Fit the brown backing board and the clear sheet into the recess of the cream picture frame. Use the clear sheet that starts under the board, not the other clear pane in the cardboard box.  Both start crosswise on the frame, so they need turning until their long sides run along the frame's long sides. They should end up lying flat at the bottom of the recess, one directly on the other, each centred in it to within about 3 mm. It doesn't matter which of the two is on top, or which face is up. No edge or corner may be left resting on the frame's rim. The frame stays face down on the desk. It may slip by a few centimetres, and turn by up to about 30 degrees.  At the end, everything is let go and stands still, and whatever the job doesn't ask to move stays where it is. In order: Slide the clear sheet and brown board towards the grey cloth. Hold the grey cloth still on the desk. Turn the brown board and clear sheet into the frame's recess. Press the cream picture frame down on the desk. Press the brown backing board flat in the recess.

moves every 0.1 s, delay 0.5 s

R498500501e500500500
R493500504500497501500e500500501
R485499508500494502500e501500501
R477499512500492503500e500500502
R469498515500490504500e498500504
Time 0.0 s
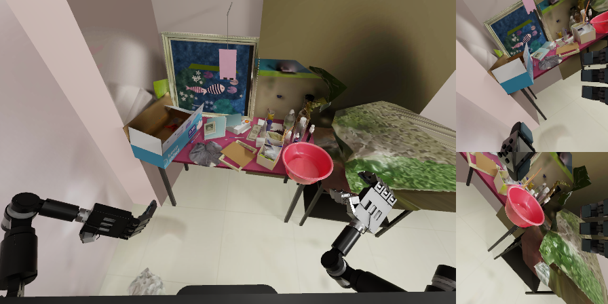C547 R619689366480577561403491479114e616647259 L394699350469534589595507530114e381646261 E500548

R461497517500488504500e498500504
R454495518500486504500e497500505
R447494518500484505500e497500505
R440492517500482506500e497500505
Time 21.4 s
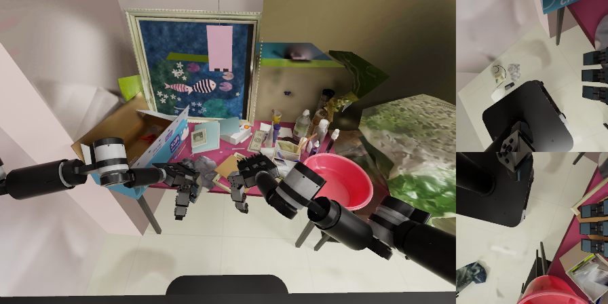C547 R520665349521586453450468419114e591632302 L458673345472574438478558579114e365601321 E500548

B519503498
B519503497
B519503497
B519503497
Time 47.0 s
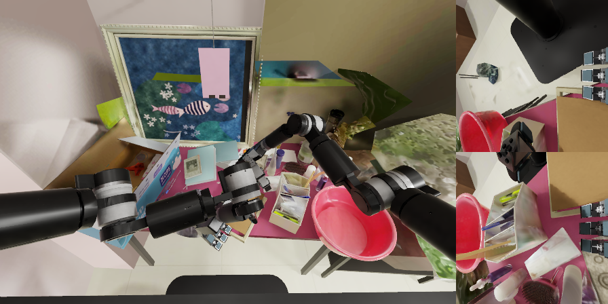C547 R530677374562554443497429430114e580612321 L507678330580552470441575471114e439605300 E500549

R498503499e494500497 L501502502
R499502499e494500497 L501502501
R498502498 L501502501
R498502498 L500501502
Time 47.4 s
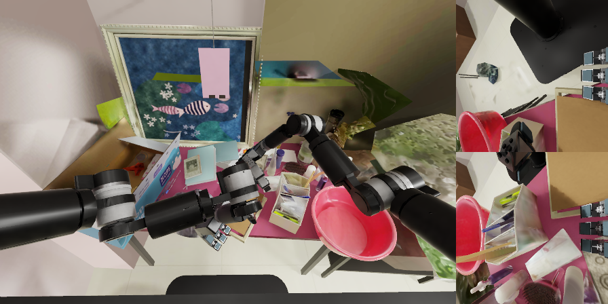C547 R530678374562554443497429430114e580612320 L507679330580552470441575471114e438606300 E500549

R498502498 L500501502
R499502498 L501502502
R499502499 L501502501
R499502499 L501501502
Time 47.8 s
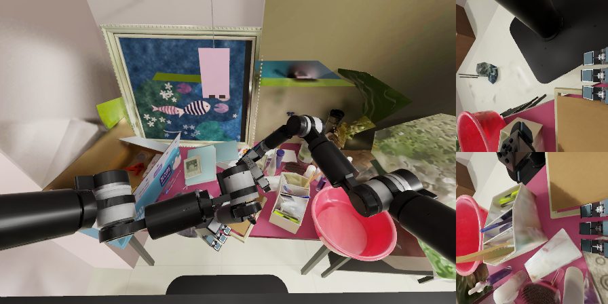C547 R530679374562554443497429430114e579613320 L507680330580552471441575471114e438606300 E500549

R499501498 L501501502
R498500498
R498500499
R498500499
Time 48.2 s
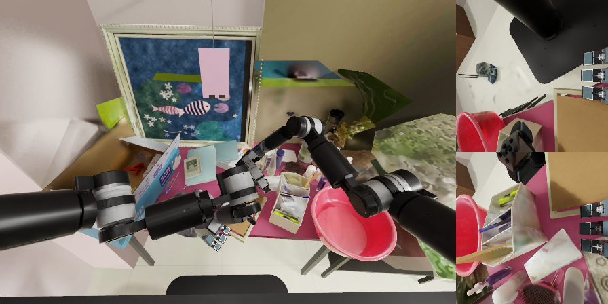C547 R530680374562554443496429430114e579613319 L506681330580552471441575471114e438606300 E500549

R499500498
R499500498
R499500498
R499500499
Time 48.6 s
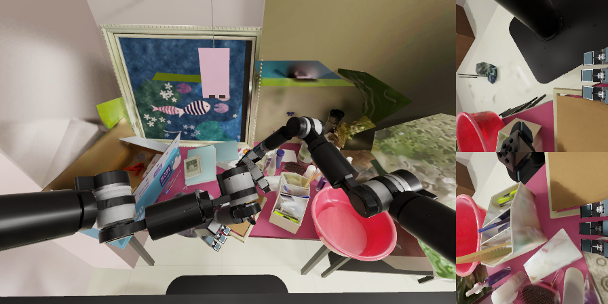C547 R530680374562554443497429430114e579613319 L506681330580552471441575471114e438606300 E500549

R498500498 L501499501
R498500498 L501499501
R500500500 L500500499
R501500502 L499500498
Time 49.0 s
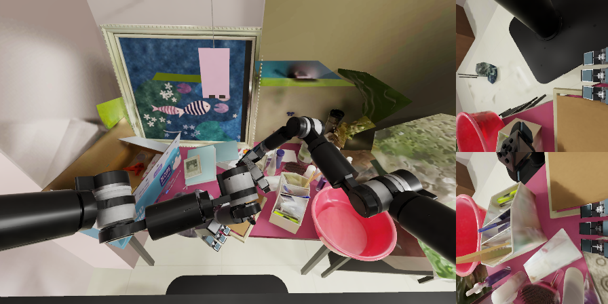C547 R530680374562554443497429430114e579613319 L506681330580552471441575471114e438606300 E500549

R501500503 L498500497
R501500503 L498500496
R502499503 L498499497
R502497504 L498498497
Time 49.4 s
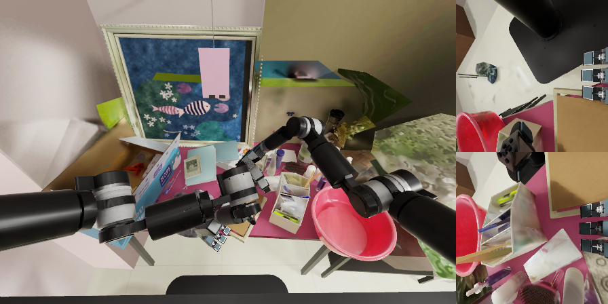C547 R530680374562554442497429430114e579613320 L507680330581552471441576472114e438606300 E500549

R501490503 L499491498
R501485502 L499485499
R501475502 L499475500
R501466501 L499467500
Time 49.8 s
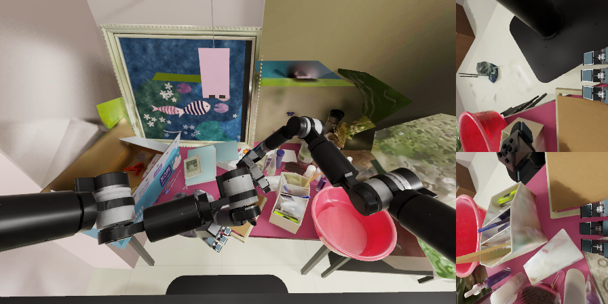C547 R530680374561553441497428431114e579611320 L507679329581551472442577472114e437607300 E500549

R501480500e495495501 L500480500
R500495500e494498499 L500495500
hold
hold
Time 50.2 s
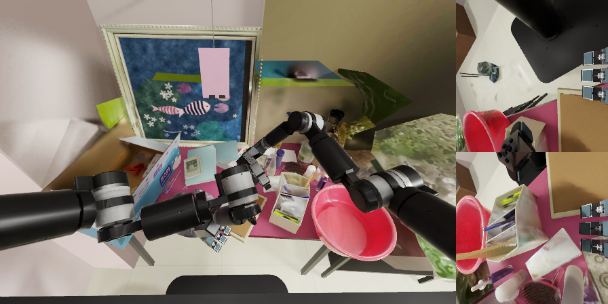C547 R530675375561553441497427431114e578610321 L506674328581551472442577472114e437607301 E500549

hold
hold
R500501494501499501500
R501502488502499502500
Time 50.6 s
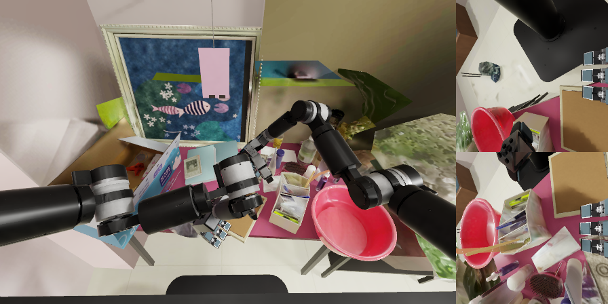C547 R531667376561554442497428431114e578609322 L506667328581551472442577472114e437605303 E500549

R501503486502500503500
R501504486502500503500
R501504485
R501503485501500502500
R501502486502500503500
R501502489502500503500
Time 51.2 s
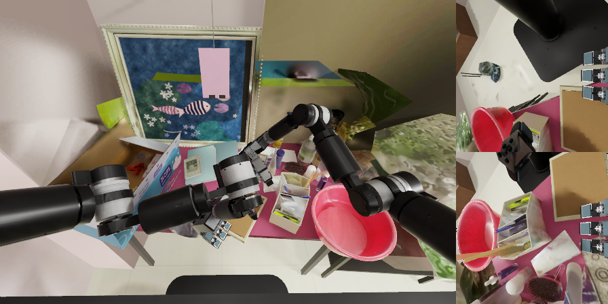C547 R531668372560557443499430429114e580614318 L506667328581551472442577472114e437605303 E500549

R501504488502500502500
R501504487503500503500
R501504486503500503500
R501504486502500503500
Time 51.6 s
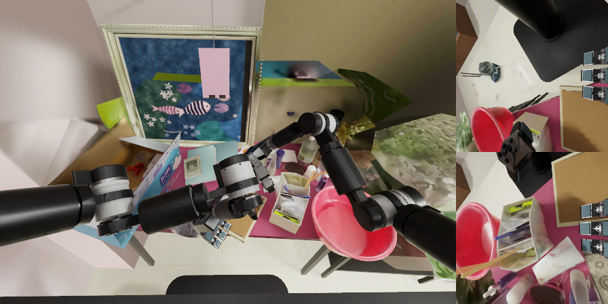C547 R531668366558560445502431428114e583620313 L506667328581551472442577472114e437605303 E500549

R502504486502500503500
R502504486502500503500
R501504487502500502500
R501504488502500503500
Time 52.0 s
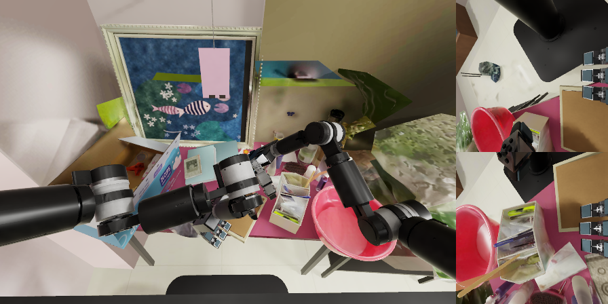C547 R531670361555564447505434425114e586626307 L506667328581551472442577472114e437605303 E500549

R502505488503500504500
R503506486503500503500
R502506486502500503500
R502506486502500503500
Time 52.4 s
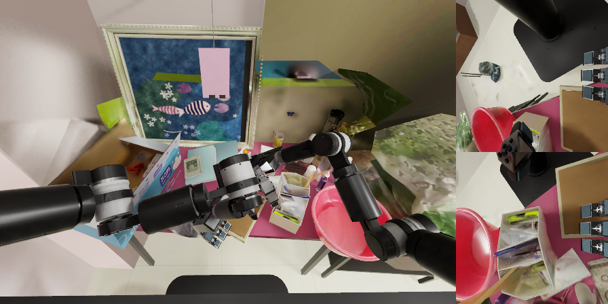C547 R532671354552568449508437423114e591632299 L506667328581551472442577472114e437605303 E500549

R502505487503500503500
R503506488503500504500
R503507488503500504500
R504508487503500504500
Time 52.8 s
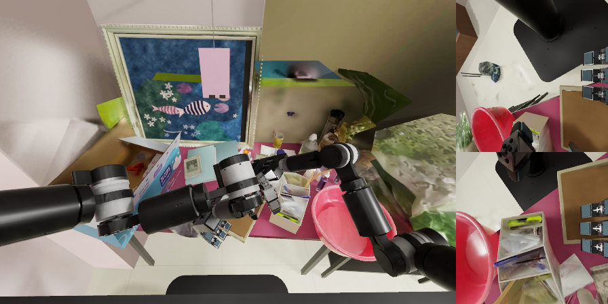C547 R533673349548573452511440421114e595636292 L506667328581551472442577472114e437605303 E500549

R503507487503500504500
R503507487503500504500
R502505492
R503506493501501502500
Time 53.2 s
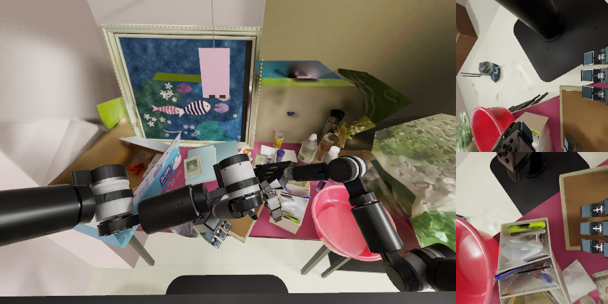C547 R534675344544578455514445418114e600639283 L506667328581551472442577472114e437605303 E500549

R504508491503501504500 Le500496504
R504509490503500504500 Le500496504
R503508491502500504500
R503507492503500504500
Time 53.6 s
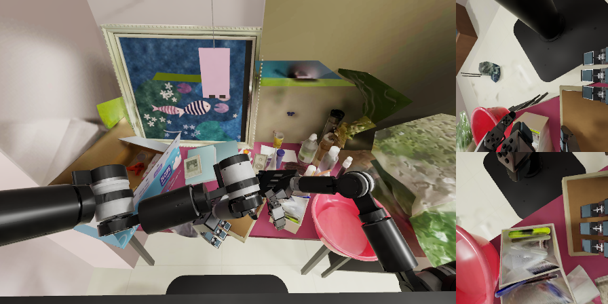C547 R535678339540581458517448416114e606641274 L507667328581551472442577472114e437604303 E500549

R502505493502500502500
R502505495501500502500
R503506496502500503500
R503505496502500503500
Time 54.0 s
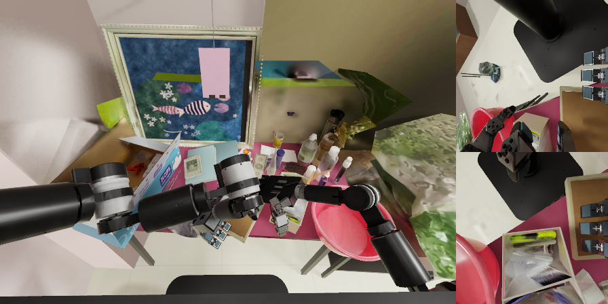C547 R536681336535586462519453414114e610642267 L506667328581551472442577472114e437604304 E500549

R503505496501500502500
R502505496501500502500
R502505497501500502500
R502504497501501502500
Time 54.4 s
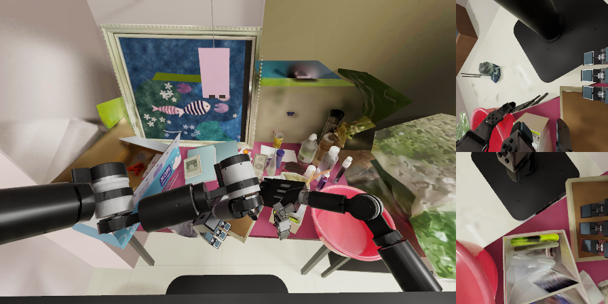C547 R537683334532588465521457412114e614642262 L506667328581551472442577472114e437604304 E500549

R501503497
R501503497501500501500
R501503498
R501503498501500501500
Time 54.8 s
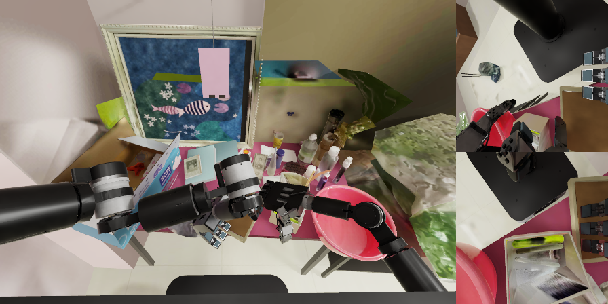C547 R538685333528590467523460411114e617641258 L506667328581551472442577472114e437604304 E500549

R501502499
R501502499
R501503500
R500503500
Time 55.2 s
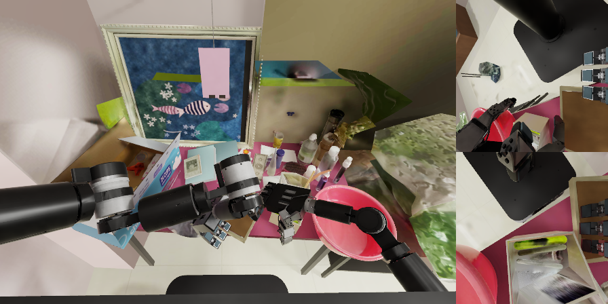C547 R539686332527591468523462410114e619641256 L506667328581551472442577472114e437604304 E500549

R500503500
R500502500
R500502500
R500503500
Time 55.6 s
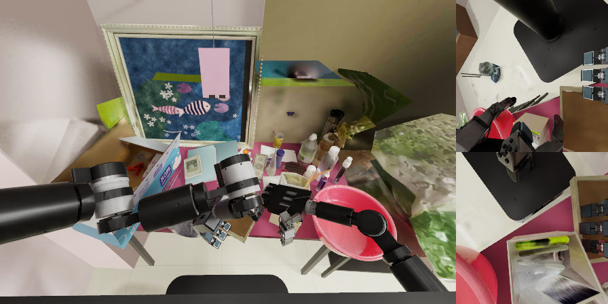C547 R539687332526591469523463410114e619641255 L506667328581551472442577472114e437604304 E500549

R500503500
R500502500
R500502500
hold
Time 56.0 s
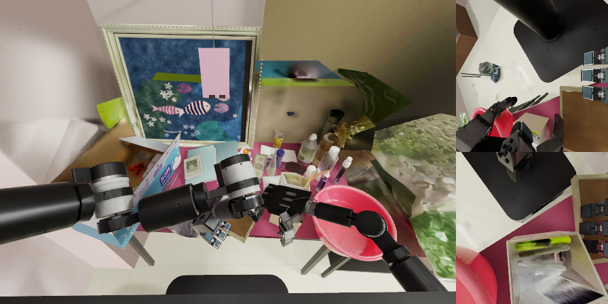C547 R540688332526591469523463410114e619641255 L506667328581551472442577472114e437604304 E500549

hold
hold
hold
hold
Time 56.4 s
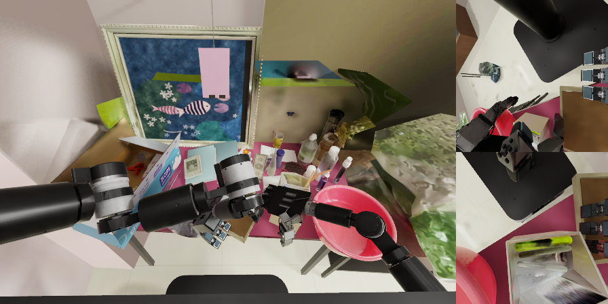C547 R540689332526591469523463410114e619641255 L506667328581551472442577472114e437604304 E500549

R500501500
R500502500
R500502500
R500503500
R500503500
R500502501
R500502501
R500502500500499501500
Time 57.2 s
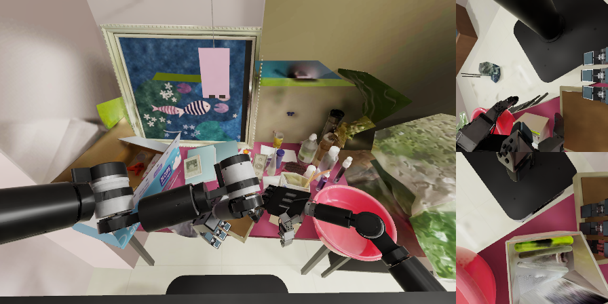C547 R540690332526591469523463410114e619641255 L506667328581551472442577472114e437604304 E500549

R500502500
R499502500
R500502501
R500500500
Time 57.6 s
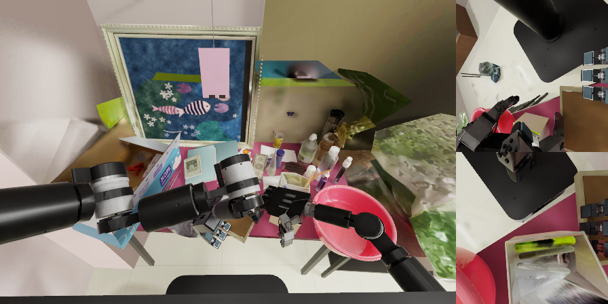C547 R540691332526591469523462410114e620641255 L506667328581551472442577472114e437604304 E500549

R500500500
hold
hold
R498500501
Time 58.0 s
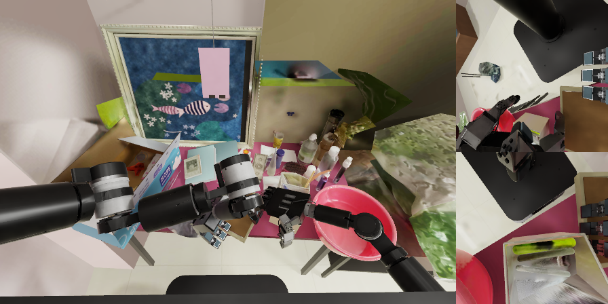C547 R539691331525591469524463410114e620641255 L506667328581551472442577472114e437604304 E500549

R496500503
R496500503
R497500502
R498500502
R498501501
R499499500
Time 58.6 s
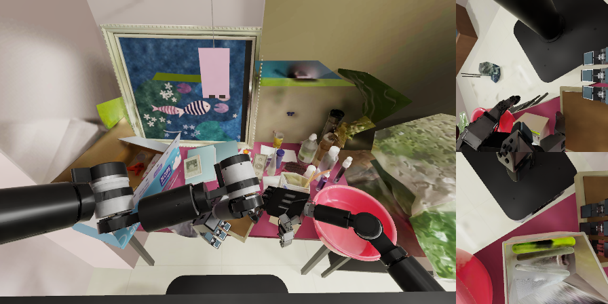C547 R539692332526591469524463410114e619641255 L506667328581551472442577472114e437604304 E500549

R501497499
R503494498
R504492498
R505492499
